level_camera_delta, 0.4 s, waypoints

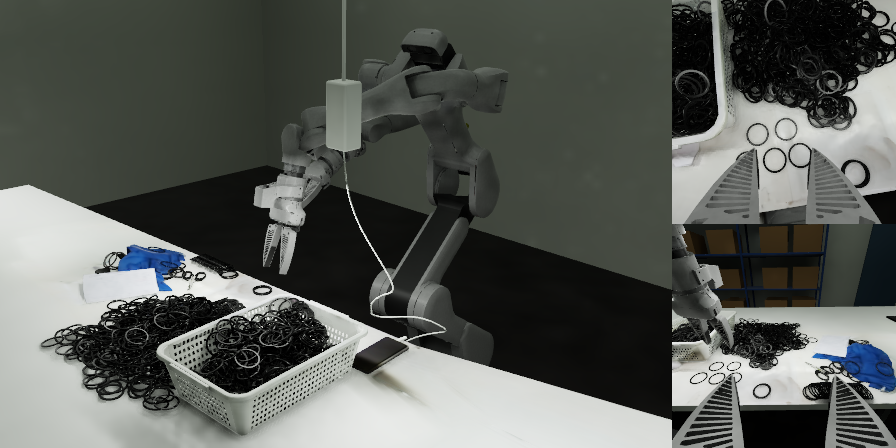R -150 662 2018, -62 38 -69, -74 2 67, 119. L -159 735 1702, -20 95 -24, -61 7 79, 68. Camera 879, 0 34 94, 100 0 0

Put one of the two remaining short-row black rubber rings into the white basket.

L447595630509504502501
